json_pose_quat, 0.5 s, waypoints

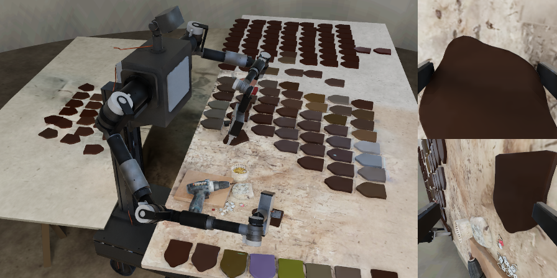R 589 -293 89, 0 83 -56, 0 -56 -83, 76. L 276 170 59, -32 -1 -95, -24 97 7, 82. Camera 792 -1535 1267, -28 77 -56, 94 34 0
{"right": {"position": [0.589, -0.293, 0.089], "rotation": [0.467, -0.884, -0.002, 0.001], "gripper": 0.076}, "left": {"position": [0.276, 0.170, 0.059], "rotation": [0.159, 0.125, -0.979, -0.016], "gripper": 0.082}}

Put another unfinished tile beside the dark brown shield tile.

{"left": {"position": [0.380, 0.093, 0.076], "rotation": [0.009, 0.368, -0.929, 0.042], "gripper": 0.049}}
